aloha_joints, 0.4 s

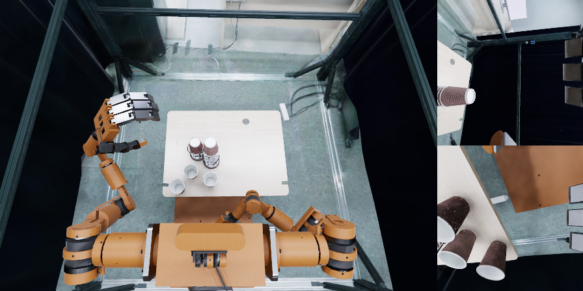R joints 112 -81 -144 -100 -100 -91 63, 107 -38 123, 75 9 -66, 11 -99 -1, 104, tips -128 -35 145, -210 -152 119, -188 -184 116, -163 -211 102. L joints -104 -85 -119 94 -137 -83 -110, 424 269 609, 10 -68 -73, 85 -32 41, 97, tips -131 48 138, -190 157 120, -165 186 119, -136 210 108. Camera 78 -10 1463, 32 -1 -95, 0 -100 2
[-1.822, -1.477, -2.084, 1.648, -2.386, -1.455, -1.928, 0.80, -0.131, 0.048, 0.138, -0.190, 0.157, 0.120, -0.165, 0.186, 0.119, -0.136, 0.210, 0.108, 1.950, -1.413, -2.513, -1.747, -1.738, -1.583, 1.094, 0.91, -0.128, -0.035, 0.145, -0.210, -0.152, 0.119, -0.188, -0.184, 0.116, -0.163, -0.211, 0.102]

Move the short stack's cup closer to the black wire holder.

[-1.822, -1.477, -2.084, 1.648, -2.386, -1.455, -1.928, 0.80, -0.131, 0.048, 0.138, -0.189, 0.156, 0.121, -0.164, 0.185, 0.120, -0.137, 0.210, 0.108, 1.926, -1.299, -2.492, -1.867, -1.664, -1.720, 1.132, 0.90, -0.128, -0.035, 0.145, -0.210, -0.152, 0.119, -0.188, -0.184, 0.116, -0.162, -0.210, 0.103]
